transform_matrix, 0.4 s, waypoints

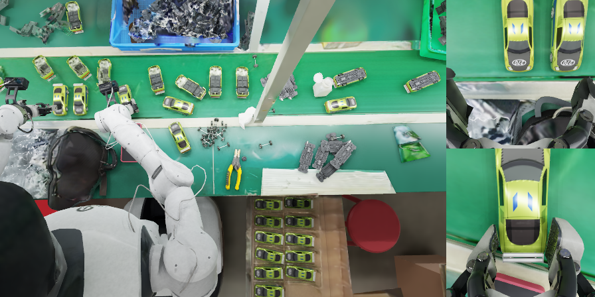R 528 90 20, 47 15 -87, 30 -95 0, 58. L 512 392 104, 50 0 -86, 0 -100 0, 119. Camera 170 -316 1092, 15 0 -99, -2 -100 0
right matrix: 0.827 0.302 0.475 0.528 0.263 -0.953 0.149 0.090 0.497 0.002 -0.868 0.020; gripper: 0.058
left matrix: 0.864 -0.001 0.504 0.512 -0.002 -1.000 0.002 0.392 0.504 -0.002 -0.864 0.104; gripper: 0.119

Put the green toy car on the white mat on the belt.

right matrix: 0.819 0.311 0.482 0.529 0.271 -0.950 0.153 0.090 0.505 0.005 -0.863 0.011; gripper: 0.023
left matrix: 0.864 -0.001 0.504 0.512 -0.002 -1.000 0.002 0.392 0.504 -0.003 -0.864 0.104; gripper: 0.120
